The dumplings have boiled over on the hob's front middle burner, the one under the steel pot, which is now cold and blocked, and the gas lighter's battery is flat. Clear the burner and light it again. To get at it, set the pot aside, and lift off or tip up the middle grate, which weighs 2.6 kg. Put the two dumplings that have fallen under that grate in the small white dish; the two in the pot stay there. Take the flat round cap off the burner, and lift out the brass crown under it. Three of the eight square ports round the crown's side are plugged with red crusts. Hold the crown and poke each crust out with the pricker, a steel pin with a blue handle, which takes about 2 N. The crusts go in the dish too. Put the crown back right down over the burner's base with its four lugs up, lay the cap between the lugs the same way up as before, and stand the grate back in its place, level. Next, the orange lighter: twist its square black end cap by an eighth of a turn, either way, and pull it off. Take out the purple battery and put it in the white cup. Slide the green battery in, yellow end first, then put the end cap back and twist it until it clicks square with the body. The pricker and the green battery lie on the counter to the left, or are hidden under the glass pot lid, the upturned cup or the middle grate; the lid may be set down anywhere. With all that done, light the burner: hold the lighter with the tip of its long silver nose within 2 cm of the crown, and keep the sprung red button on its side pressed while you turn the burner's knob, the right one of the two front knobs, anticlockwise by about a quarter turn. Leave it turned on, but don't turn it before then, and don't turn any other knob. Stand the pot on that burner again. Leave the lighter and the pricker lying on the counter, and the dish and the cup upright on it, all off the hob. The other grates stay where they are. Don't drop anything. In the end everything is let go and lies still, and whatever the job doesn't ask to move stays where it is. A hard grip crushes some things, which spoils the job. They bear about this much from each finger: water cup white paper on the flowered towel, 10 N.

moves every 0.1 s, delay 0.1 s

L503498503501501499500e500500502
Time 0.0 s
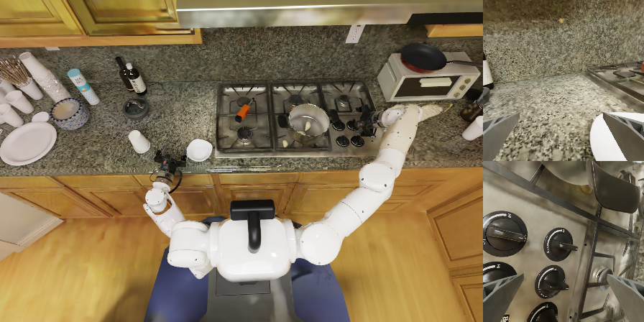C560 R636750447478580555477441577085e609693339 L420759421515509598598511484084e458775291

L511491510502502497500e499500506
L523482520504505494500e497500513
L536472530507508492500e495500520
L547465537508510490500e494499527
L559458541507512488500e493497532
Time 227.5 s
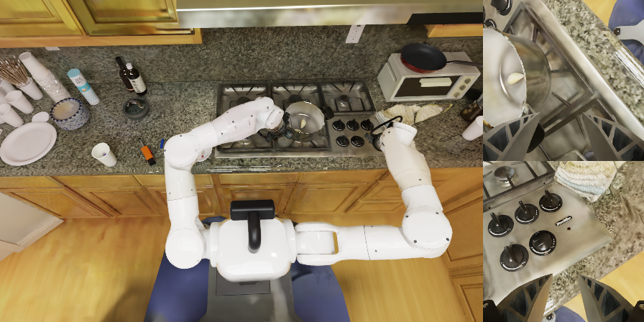C560 R647738407528581551587501451028e619671293 L544735420530589533440545433043e452672357

hold
hold
hold
hold
hold
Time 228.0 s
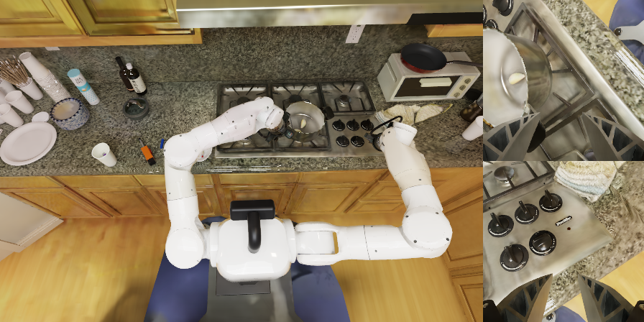C560 R647738407528581551587501451028e619671293 L544735420531589533440545433043e452672357

hold
hold
hold
hold
hold
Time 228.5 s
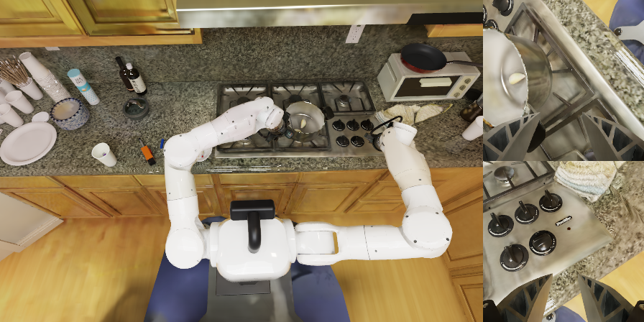C560 R647738407528581551587501451028e619671293 L544735420531589533440545433043e452672357

hold
hold
hold
hold
hold
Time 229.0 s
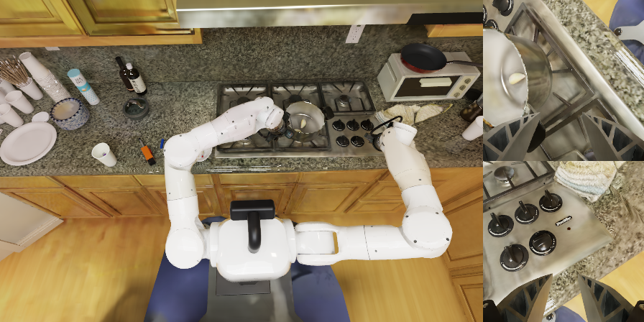C560 R647738407528581551587501451028e619671293 L544735420531589533440545433043e452672357

done
